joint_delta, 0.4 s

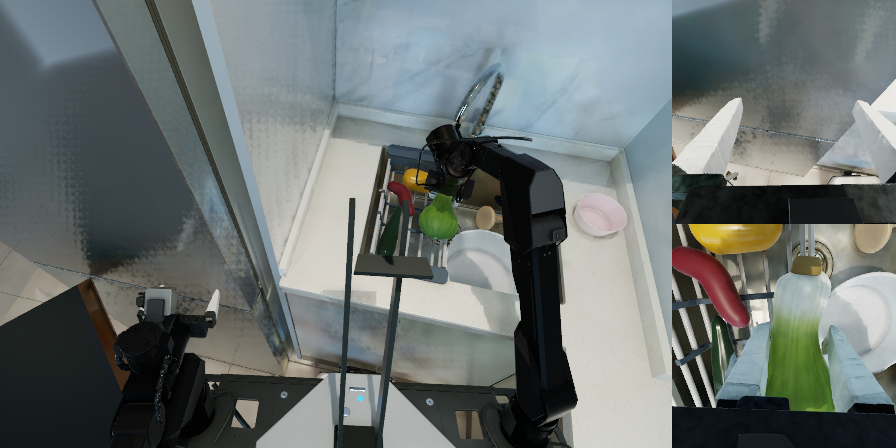R joints 21 119 -114 49 -20 33, 467 -215 49, 29 -12 -95, -29 -96 3, 49. L joints 4 0 -2 0 -2 1, 142 336 148, 93 4 -36, 2 -100 -5, 101. Camera -125 50 866, 52 1 -85, 4 -100 1

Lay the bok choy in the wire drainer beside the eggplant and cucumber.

R506509494502491509457
